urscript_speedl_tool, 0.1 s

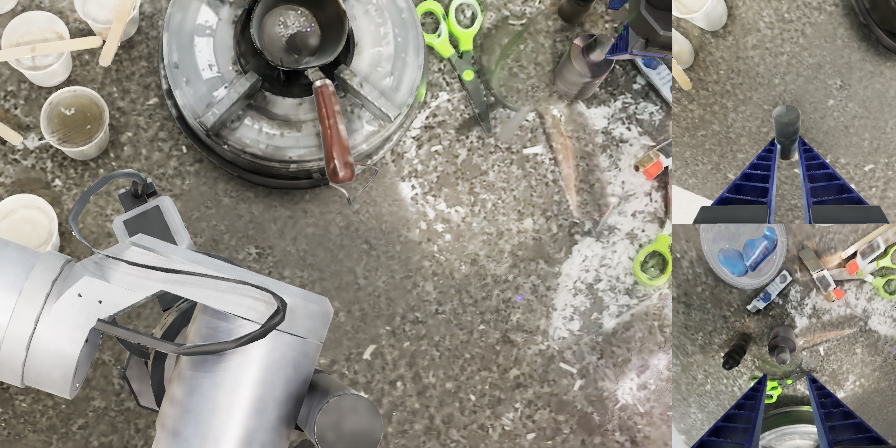R 274 751 365, 0 100 0, -10 0 -99, 42. L -49 805 123, -14 95 28, 89 0 46, 21. Camera 870, 6 96 26, 100 -6 0

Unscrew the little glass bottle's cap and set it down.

speedl(in_tool([-0.120, 0.189, -0.011, 0.01, -0.01, 0.03]), a=5) # right
rq_move(152) # right
speedl(in_tool([0.022, 0.066, -0.001, -0.56, 0.35, 1.29]), a=5) # left
rq_move(255) # left
